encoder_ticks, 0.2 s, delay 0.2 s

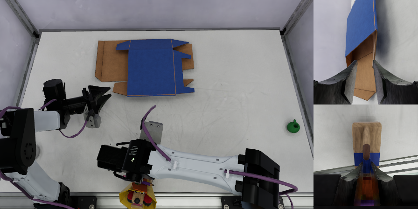R joints 76 109 91 -70 22 88, 116 41 109, 36 -6 -93, -20 -98 -1, 12. L joints 5 106 39 30 72 100, 386 187 88, 32 -93 -18, -47 1 -88, 28. Camera -25 -3 869, 42 1 -91, 0 -100 -1
2912,3293,3084,1252,2296,3044,12,2102,3250,2492,2392,2870,3181,28

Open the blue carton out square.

2905,3293,3056,1274,2364,3040,0,2105,3253,2470,2405,2841,3171,28
